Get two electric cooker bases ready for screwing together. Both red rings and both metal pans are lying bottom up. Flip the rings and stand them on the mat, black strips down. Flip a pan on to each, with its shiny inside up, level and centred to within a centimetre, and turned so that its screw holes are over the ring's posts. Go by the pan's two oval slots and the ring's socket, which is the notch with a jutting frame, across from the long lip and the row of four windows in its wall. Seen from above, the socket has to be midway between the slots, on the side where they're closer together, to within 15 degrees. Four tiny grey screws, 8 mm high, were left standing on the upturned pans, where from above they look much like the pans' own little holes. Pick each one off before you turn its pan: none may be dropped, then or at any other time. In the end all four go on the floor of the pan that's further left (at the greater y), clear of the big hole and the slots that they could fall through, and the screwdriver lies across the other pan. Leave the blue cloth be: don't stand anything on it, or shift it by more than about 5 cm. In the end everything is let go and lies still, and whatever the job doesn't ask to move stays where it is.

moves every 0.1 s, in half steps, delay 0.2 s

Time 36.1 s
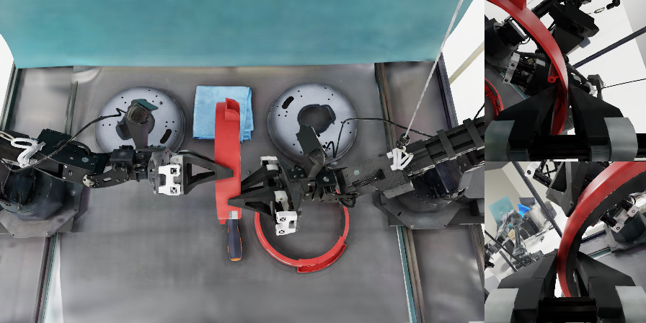C570 R498665290401494485484550585013 L499655300600501502502413451009

L500494500
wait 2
L499496502
L500496500
hold
R500500500500500500528
R500500500500500500528
R500500500500500500523
R500498500502500501505 L503508500
L503508500
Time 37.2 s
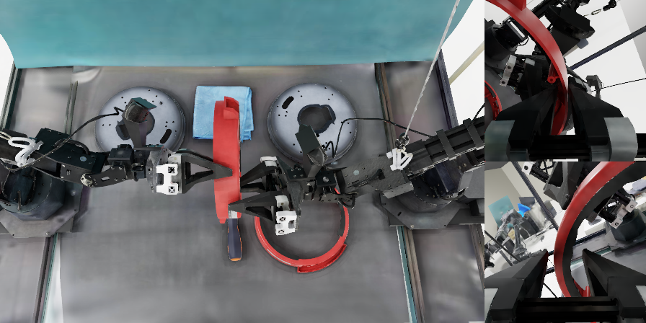C570 R498665291401494485484551585037 L498654301600500502501413450009

L503508500
R512498502 L503506500
R523500503 L503508500
R551502507 L494508495
R572500509 L486506499
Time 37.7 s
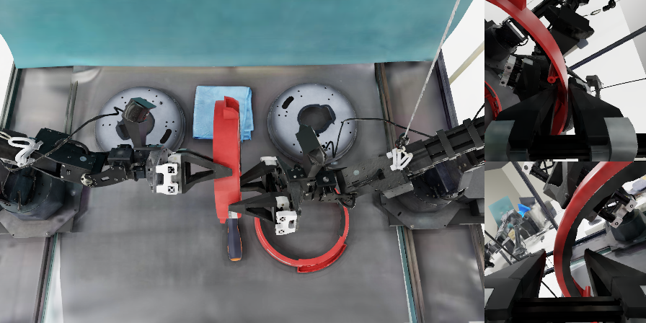C570 R498665291401494485484551585040 L498654301600500502501413450009

R584502511 L467516484502508510492
R586510508504498498500 L450528470502518520492
R576528523512500489494 L436556446505532538492
R566546536518502478494 L430578431510540552492
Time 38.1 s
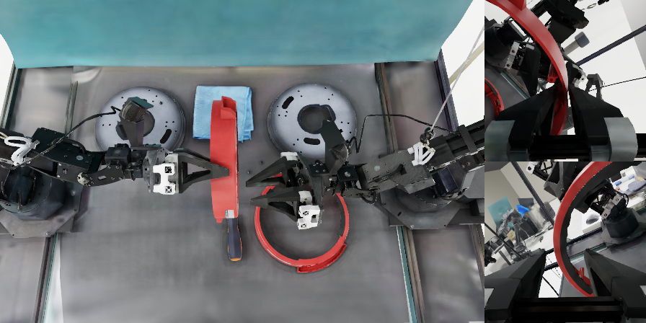C570 R508666293401494486485551585040 L497654301600501502502414450009

R558576559529506464500 L425602424514542565492
R554592580536510455500 L425618421518542571492
R557610592540510445500 L425624427525538574492
R559614596539510439500 L430616428526536573492
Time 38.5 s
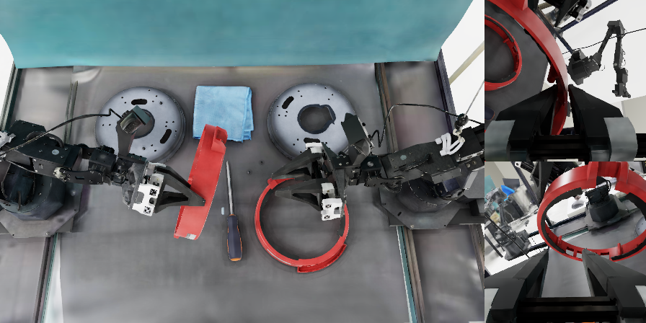C570 R519671299401505487490544589034 L487664290595527482513418445009

R562620599537508432500 L435620434529532575492
R563620597534508430500 L439618438533530573492
R563616594525506425500 L443618444536528573492
R561612593519504423500 L443616446540526571492
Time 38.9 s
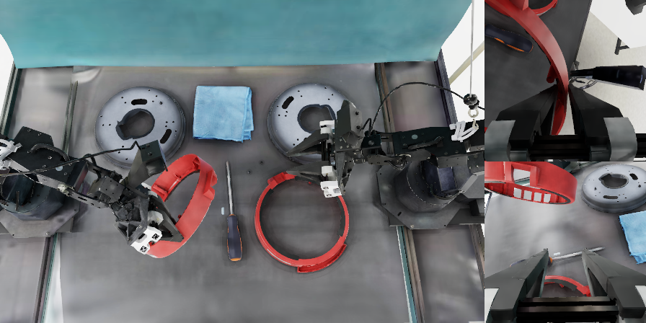C570 R530691318410545500509518598034 L474687277563572472533442425009

R555600588510504421500 L442614451544524569492
R552592583504502421500 L444610452548522565492
R551588577496500422500 L452600461544518554492
R548584577490500423500 L458590469539516544493
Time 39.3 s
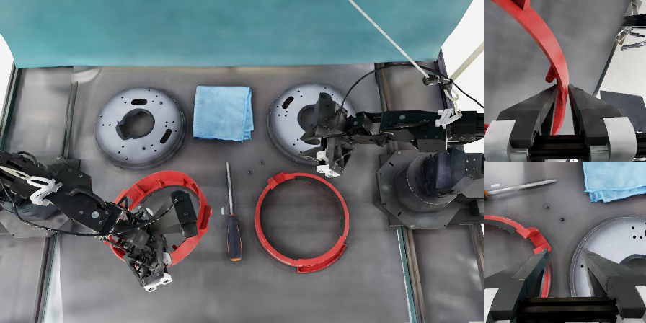C570 R540710334441580510516499599034 L466707268524596486536478409009

R544576569485500429500 L471578485526508529493
R541568561483498435500 L481570492517502517493
R532548544485498452500 L488550498508498509493
R520530529490498468500 L491536498
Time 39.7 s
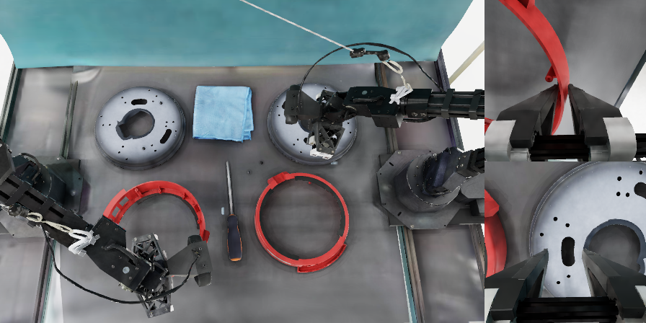C570 R548724348482598505515497599034 L461722263501600505528505404008

R508514512494498485500 L492518501
R503504503496498492500 L489510501
L487502503
L487502503
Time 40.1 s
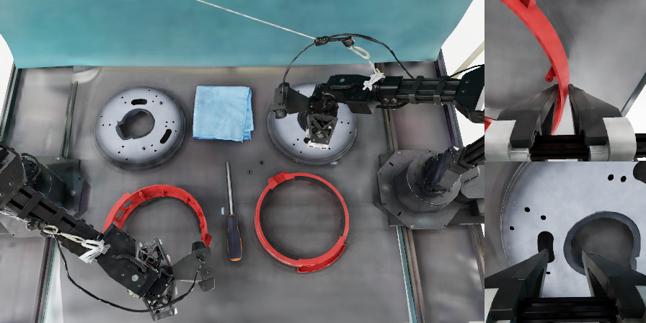C570 R551730353500600500514500599034 L461728262499600507528507404008

L486502504
L486502504
L487502503
L487502503
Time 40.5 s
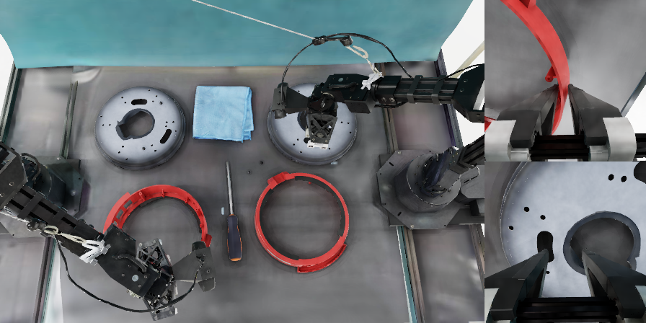C570 R551730353501600500513500599034 L461728262499600507528507404008

L490502502
L496500502
hold
L501496498
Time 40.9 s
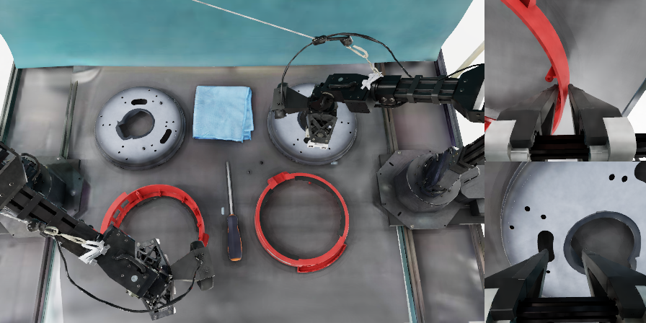C570 R551730353501600499513501599034 L460729262497600508529508405008

L500496497
L501496498
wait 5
L502504501
L502508501502498501493
L501516506506492505493
L501524506509488508493
L502532504509490508493
L504532501508494506493
L504528501505496504493
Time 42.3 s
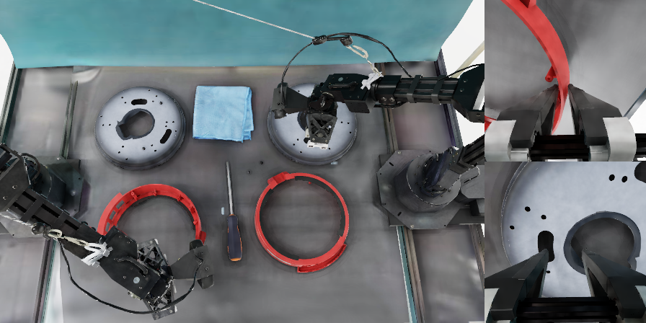C570 R551730353501600499513501599034 L459731263494599510533512406008

L506524499
L506520499
L504518498
L504514501
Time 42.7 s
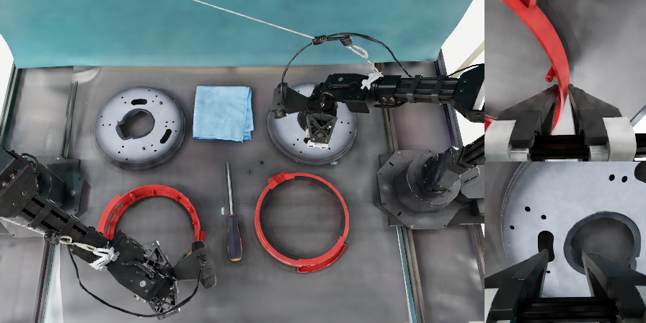C570 R551730353501600499513501599034 L459734263492599512535514408008

L503514500
L503510500
L503510500
L503510500
L503508500
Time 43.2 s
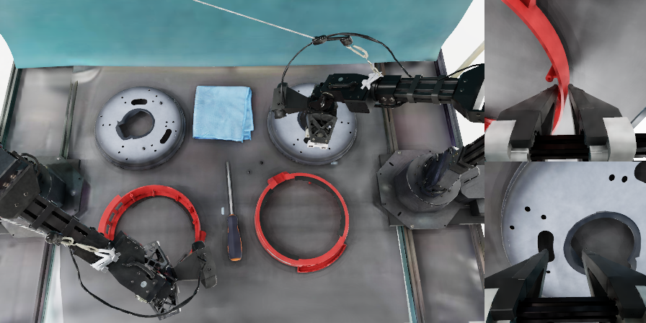C570 R551730353501600499513501599034 L459735263492599512536514408008

L503504500
hold
hold
L503498497
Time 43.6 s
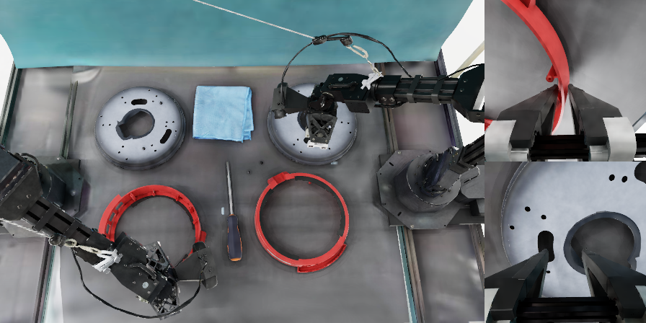C570 R551730353501600499513501599034 L459736263492599513535515408008

R500502500 L501500498500500500531
R499504502 L500498500500500500531
R496506502500500503500 L500498500500500500524
R496508502 L499498502500500500505
R497510500
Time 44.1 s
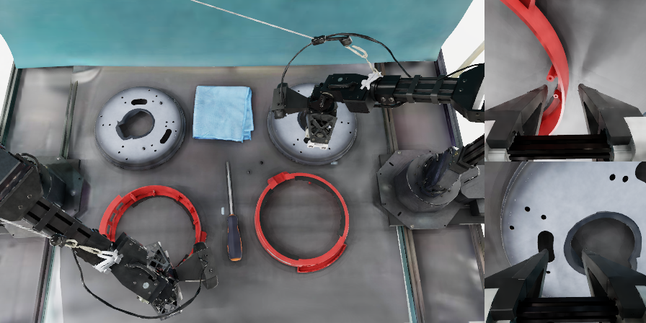C570 R551730353501600499513501599034 L460736263492599513535515408035

R501514498
R504516498 L500488500
R505518497 L500478500
R507518498 L500456500
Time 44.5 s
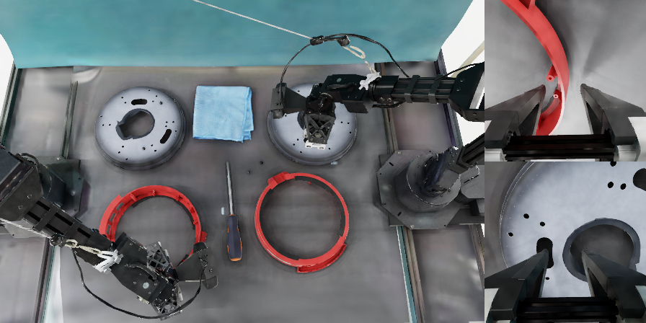C570 R550731353499600500513500599034 L460736263492599513535515408038

R508516496 L503436497
R508514496 L503424497
R508512496 L503422497
R508510496 L501436498
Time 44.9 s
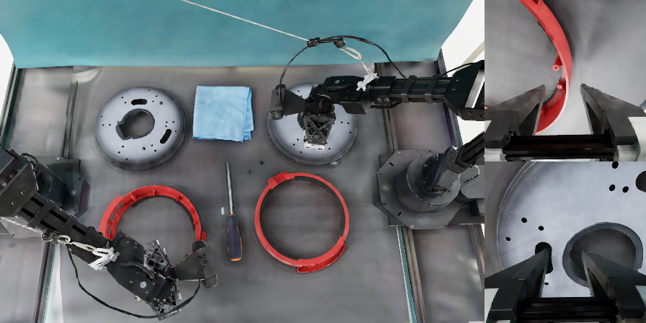C570 R550733353499600500514500599034 L459731263491599514536516408038

R508508496 L501452498
R508506496 L500472497
R508506496 L501482498
R505506497 L501488498
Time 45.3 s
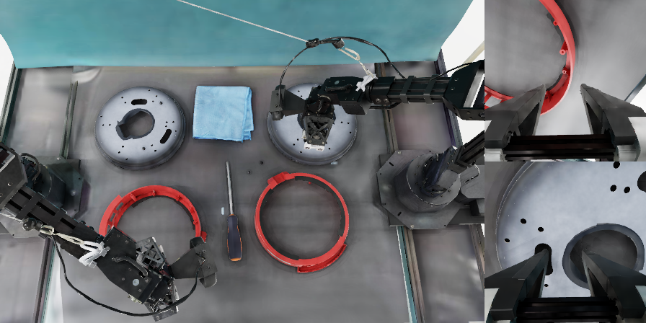C570 R550733353499600500514500599034 L460721263491599514536516408038

R507504498 L503490497
R504502498 L503490497
L501492498
L501494498
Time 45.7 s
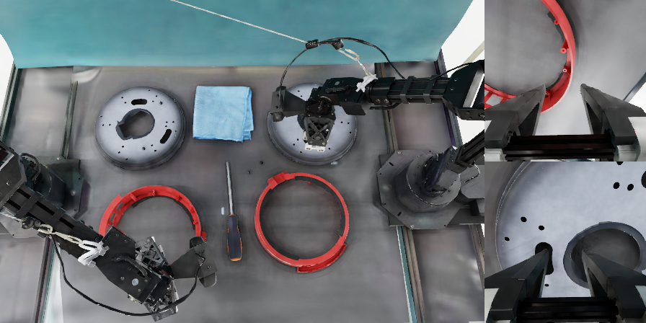C570 R550734353500600499513501599034 L460720263491599514536516408038

L501496498
hold
hold
R500500500500502500466
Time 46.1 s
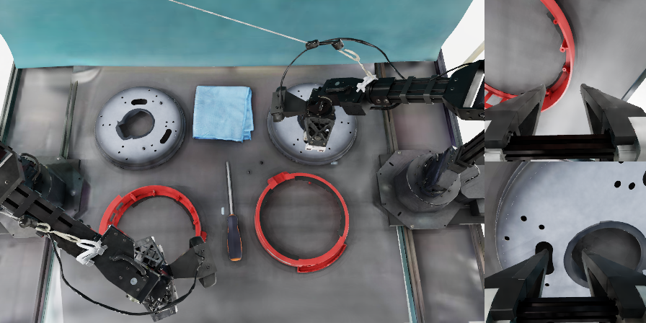C570 R551734353500600499513501599034 L460719263492599513536515408038

R500500500500502500466
R500500500500500500478
R500500500500500500478
R499498502500500500478
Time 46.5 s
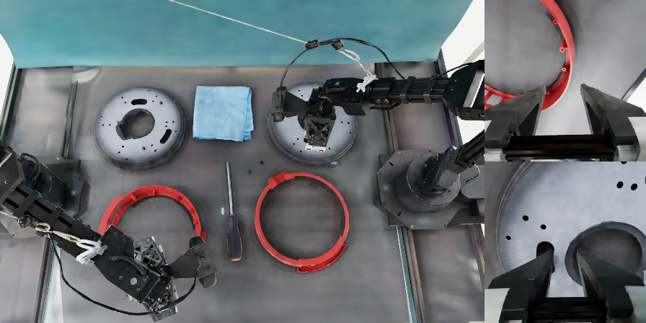C570 R551734353500600499513501599023 L460719263492599513535515408038

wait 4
R500492500 L502494507497506495510
R500484500 L505488517494510488510
R497462500 L510472539490522471506
R495438503 L512464558489532460500
R485412503505500509490 L520454578490540446500
R479398501507498513480 L522450584492542440500
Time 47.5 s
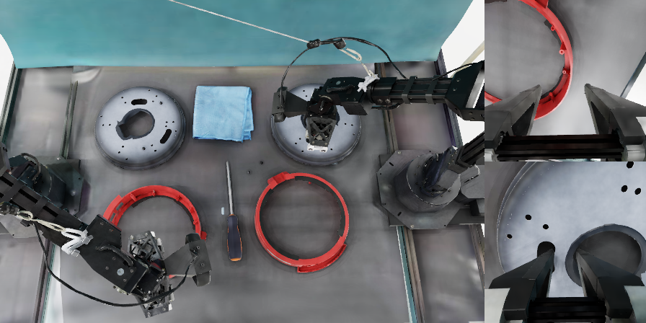C570 R552733352502600498513502599022 L461716264501600509529508405047

R463398488513496531480 L524446588499544435500
R450406475520492545480 L524448588506542433500
R430414459525488564490 L524448588514540432500
R425424447525486571490 L522448587520536431500
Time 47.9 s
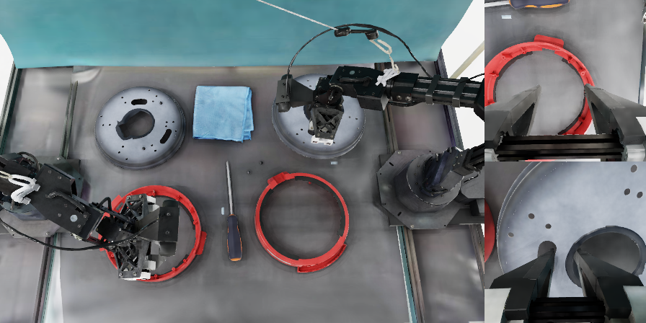C570 R549718351492600502512499599021 L465702279543590496499496400047

R417424438521486579490 L524448588531532433500
R413426432518486579490 L525448590538528433500
R405422426512484581490 L526446593547524435500
R399420421506484582490 L526446593553520437500
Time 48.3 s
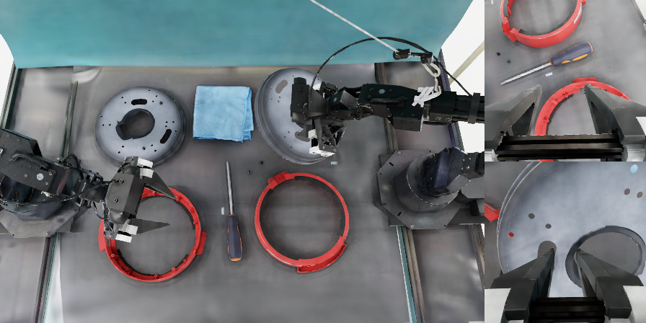C570 R539707343458590512508490599021 L469691292574567492479511403047

R394418417500484582490 L524446594562514442500
R391416412496484582490 L526446595567510446500
R389422408490484579490 L528450589565504452500
R390428406485486576490 L527456584560500458500
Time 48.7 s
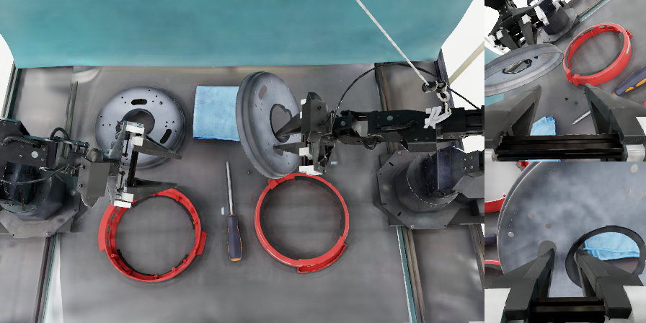C570 R521693329417555509504489599021 L474676310596528497481558421047

R401436415487486567490 L534474566542500470500
R409436424487488561490 L542492550529500483500
R432442448491492547490 L555504527513500493500
R454452465492496535490 L567506516
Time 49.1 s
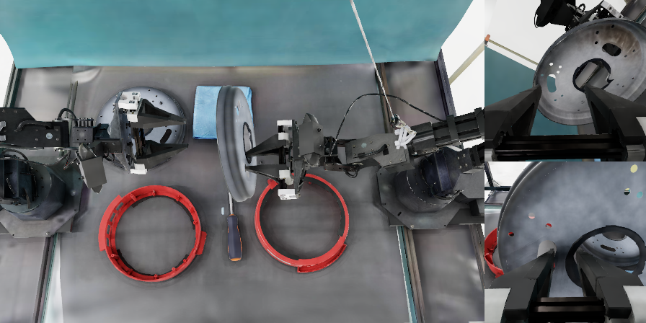C570 R504685314402519499499498600021 L478665322600502502499585448047

R474464481495498519490 L564512510
R484470487497498513490 L559514504
R491474492500498510490 L543514501
R492474494500498510490 L531514500
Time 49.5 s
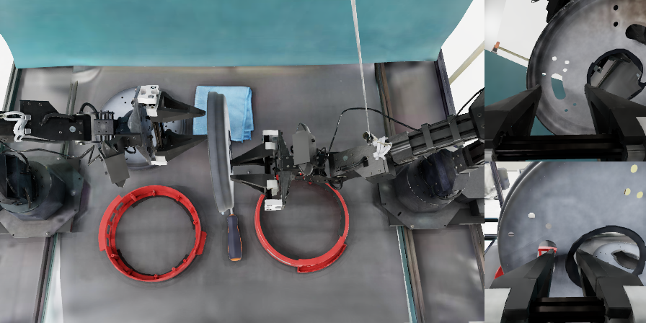C570 R497682309400505497497501600021 L487664325600499502502588453047

R493476492498498509490 L520514501
R492478494499498507490 L513514500
R495482493 L511512499
R497488495 L510514500
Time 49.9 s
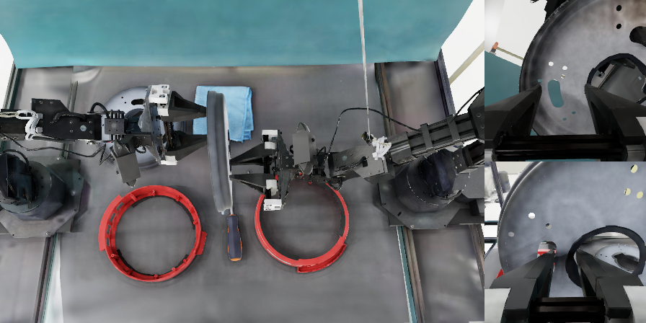C570 R497680309400503496496502600021 L491664326600499502502588453047

R498494496 L508514499
R498496499 L508516499
L506510499
L504506501
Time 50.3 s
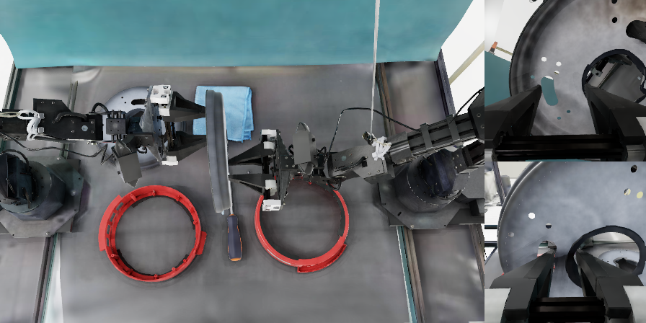C570 R496679308400501496496501600021 L491665326600500502501588452047

hold
hold
hold
hold
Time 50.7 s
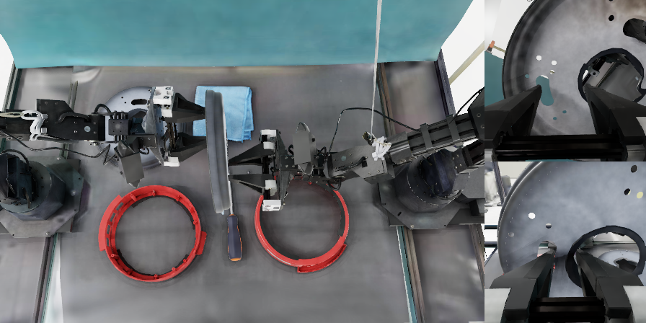C570 R496679308400501496496501600021 L492666326600500502501587451047

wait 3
L502502501494498498500
L503508503487494497500
L503512503484492497500
L502516501483492499500
L499516502490496500500
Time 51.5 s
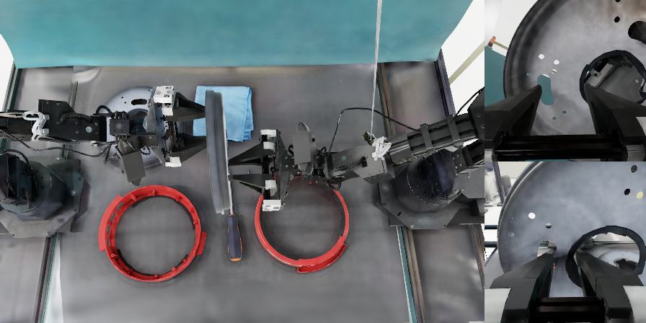C570 R496679308400501496496501600021 L493666326600499504503584447047

L499516502
L496516502
L494516501
L494516501
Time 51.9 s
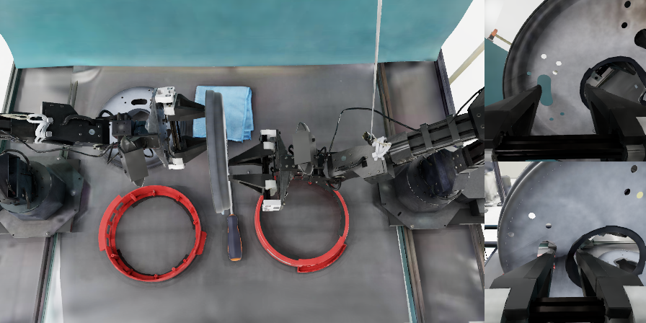C570 R496679308400501495495501600021 L493666326600497506506581442047

L494516501
L494512501
L497506500
hold
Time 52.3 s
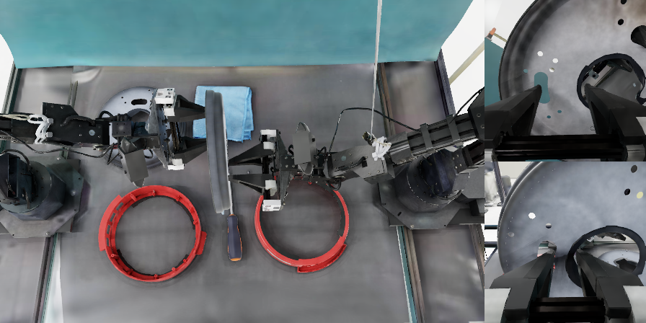C570 R496679308400501495495501600021 L493667326600498507506581442047

L499504502
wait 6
L502500501
L503500503497500500500
L507498503
L512498504
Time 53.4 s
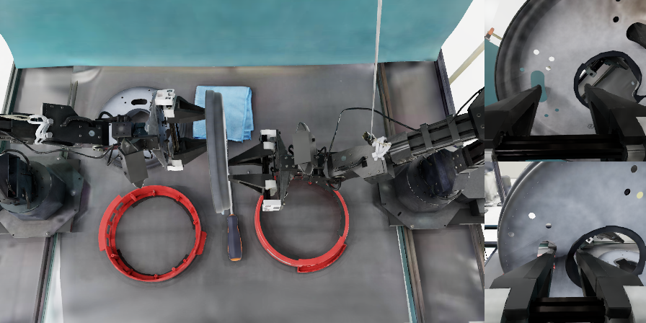C570 R496679308400501495495501600021 L493668326600498506505581442047

L516498505
L519490505
L517486504
L517488504
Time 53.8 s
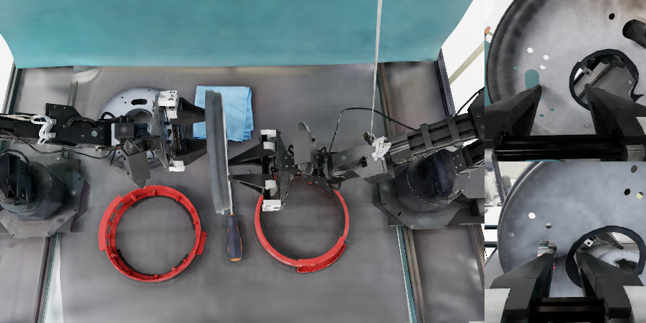C570 R496679308400501495495501600021 L494670326600500506504581442047

L516486505
L513486503
L510486503
L510486500
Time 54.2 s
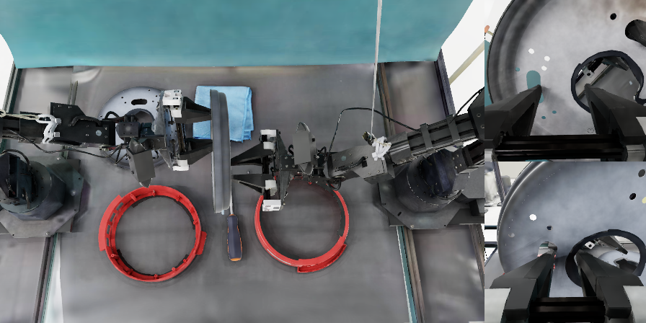C570 R496679308400501495495501600021 L496670326600500506504581441047

L507486501
L507486501
L506486502
L506488502
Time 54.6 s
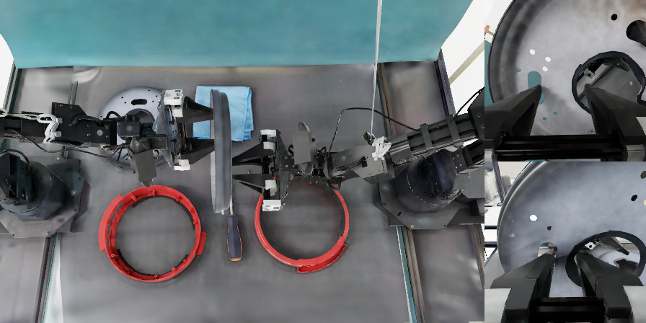C570 R496679308400501496496501600021 L496670327600500506504581441047

L503492503
L503498500
hold
L500502500499500502460
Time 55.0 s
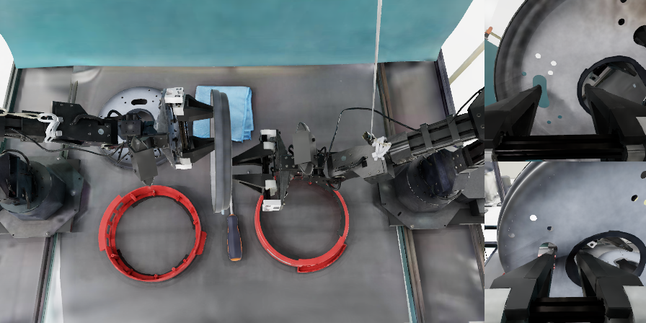C570 R496679308400501496496501600021 L497668327600498507505581441047

L499498502500500500460
L500500500500500500462
L498500499500500500462
L500500497500500500462
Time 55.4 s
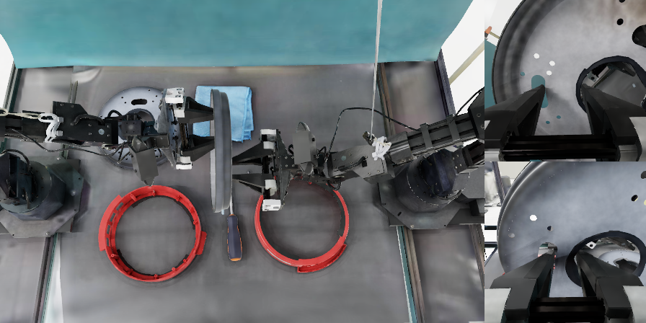C570 R496679308400501496496501600021 L497668327600499507505581441039

hold
hold
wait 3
R501500498500500500514
R501500498500500500513
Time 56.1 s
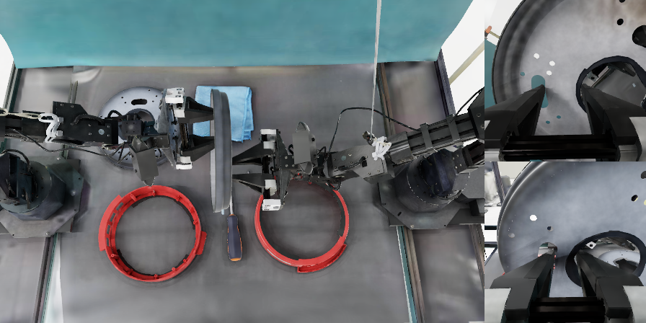C570 R496679308400501496496501600021 L497668327600499507505581441039

R501500498500500500512
hold
L498496499
hold
